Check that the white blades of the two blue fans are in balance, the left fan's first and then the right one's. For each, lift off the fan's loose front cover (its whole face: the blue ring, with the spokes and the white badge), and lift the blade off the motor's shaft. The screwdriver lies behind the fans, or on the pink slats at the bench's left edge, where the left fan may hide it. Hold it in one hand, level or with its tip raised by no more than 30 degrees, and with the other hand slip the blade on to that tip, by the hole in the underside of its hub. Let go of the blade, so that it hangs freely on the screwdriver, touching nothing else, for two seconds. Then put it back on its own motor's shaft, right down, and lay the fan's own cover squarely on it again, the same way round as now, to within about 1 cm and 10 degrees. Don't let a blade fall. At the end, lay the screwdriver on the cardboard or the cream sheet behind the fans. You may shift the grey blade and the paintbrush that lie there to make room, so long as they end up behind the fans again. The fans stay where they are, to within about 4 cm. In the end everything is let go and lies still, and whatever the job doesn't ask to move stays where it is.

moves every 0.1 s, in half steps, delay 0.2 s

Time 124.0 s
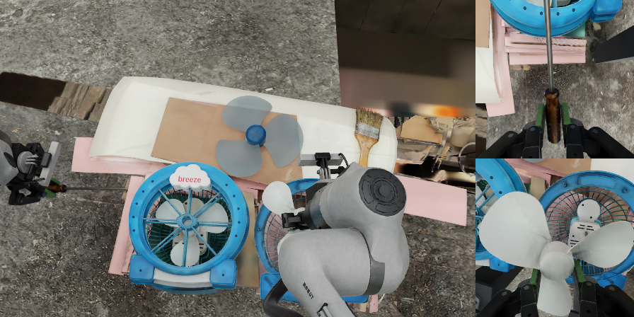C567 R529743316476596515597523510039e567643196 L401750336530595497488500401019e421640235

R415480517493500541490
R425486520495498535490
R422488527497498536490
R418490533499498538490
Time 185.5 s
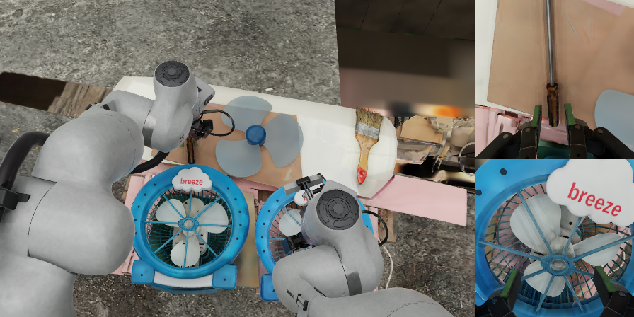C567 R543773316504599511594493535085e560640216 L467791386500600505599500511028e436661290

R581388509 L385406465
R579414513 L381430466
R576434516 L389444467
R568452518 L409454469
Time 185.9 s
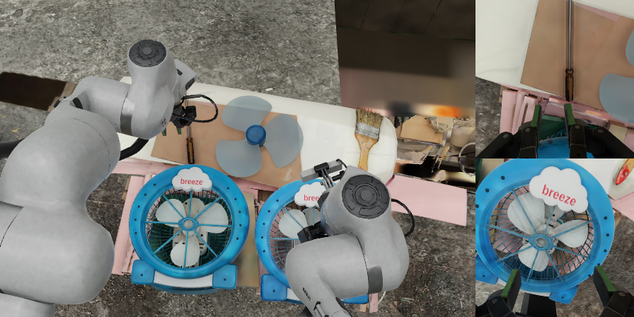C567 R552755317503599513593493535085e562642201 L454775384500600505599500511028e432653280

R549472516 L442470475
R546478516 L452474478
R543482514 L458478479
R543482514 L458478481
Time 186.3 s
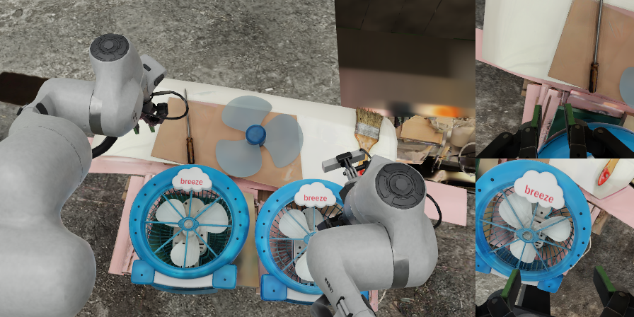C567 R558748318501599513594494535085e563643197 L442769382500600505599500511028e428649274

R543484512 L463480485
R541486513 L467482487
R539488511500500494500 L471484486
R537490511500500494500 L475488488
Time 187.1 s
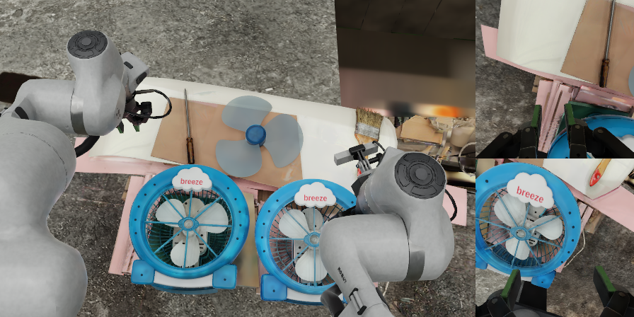C567 R562744319501599512594495535085e564643197 L434765380500600505599500511028e427647270

R533496507500500494500 L483492491
R531496507499500492500 L485494491
R529498508499500492500 L489496491
R527500508500500494500 L491498491
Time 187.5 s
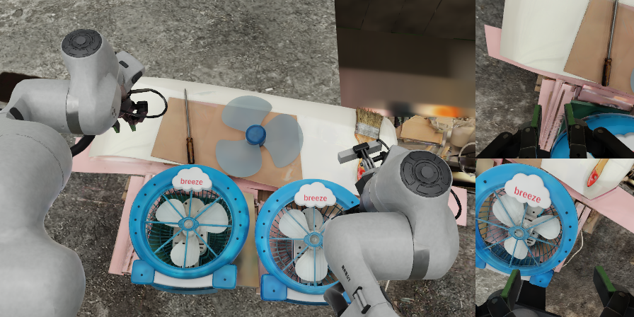C567 R563743319501599513594495535085e564643197 L433764380500600505599500511028e426647269

R527502508500500494500 L491498491
R525502508500500494500 L491498491
R521502508 L491498493
R513502507 L494498495
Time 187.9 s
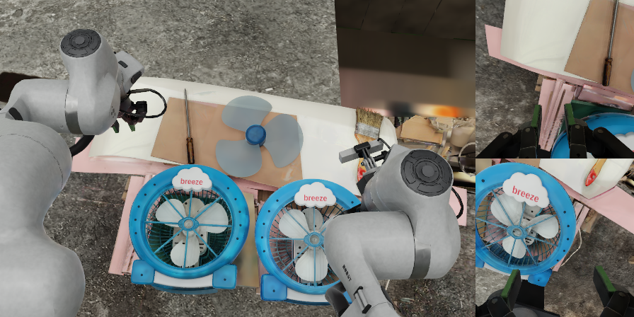C567 R565743320502599513593494535085e563643197 L432763380500600504599500511028e426647269

R506504505 L496498496
R502504506
R500504504
R498502504 L504500500
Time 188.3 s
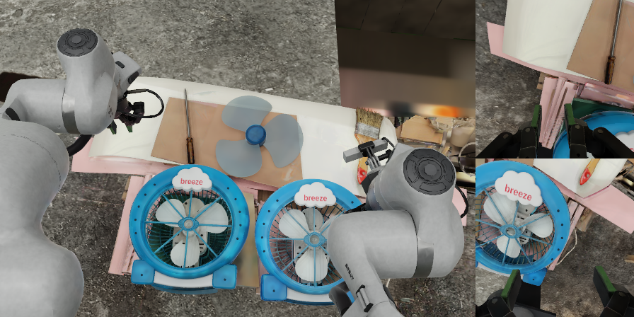C567 R567743320504599512593492535085e563643197 L431763379500600503599500511028e426647269

hold
hold
hold
hold
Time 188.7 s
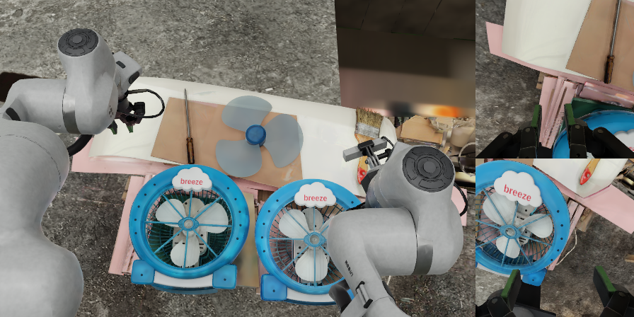C567 R567743321504599512593492535085e563643198 L432763379500600503599500511028e426647269

hold
hold
hold
hold
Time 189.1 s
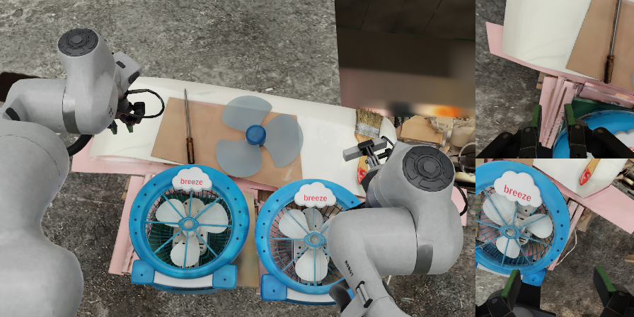C567 R567743321504599512593492535085e563643198 L432763379500600503599500511028e426647269

hold
hold
hold
hold
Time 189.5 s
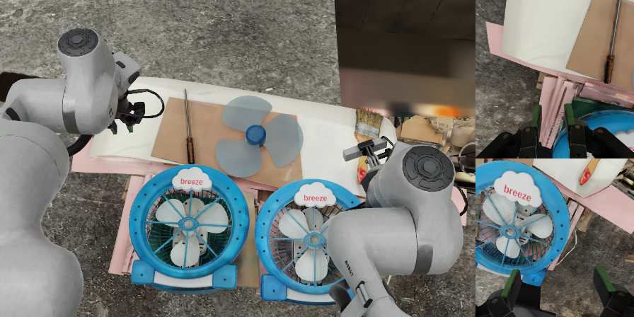C567 R567743321504599512593492535085e563643198 L432763379500600503599500511028e426647269

hold
hold
hold
hold
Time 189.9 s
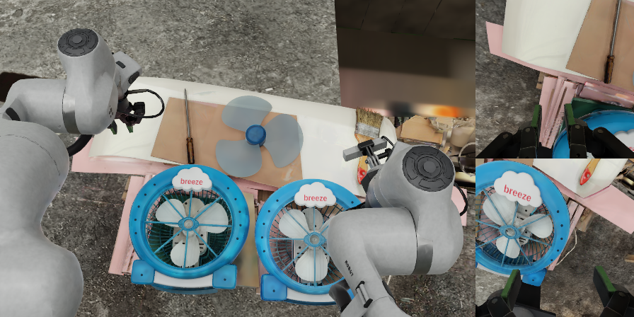C567 R567743321504599512593492535085e563643198 L432763379500600503599500511028e426647269

done
